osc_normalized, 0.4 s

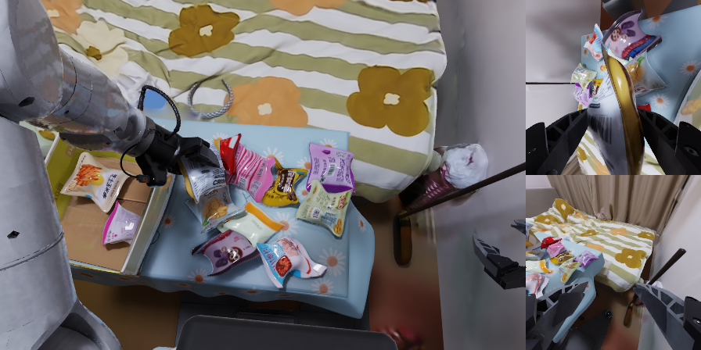R 259 -399 226, 75 34 -57, 42 -91 0, 79. L 361 163 174, 2 -55 -83, -9 83 -55, 59. Camera 91 15 881, 35 3 -94, 9 -100 0

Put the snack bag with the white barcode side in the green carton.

[0.000, 0.000, 0.000, 0.000, 0.000, 0.000, -1.00, 0.011, 0.648, 0.321, 0.124, 0.032, 0.462, -0.43]
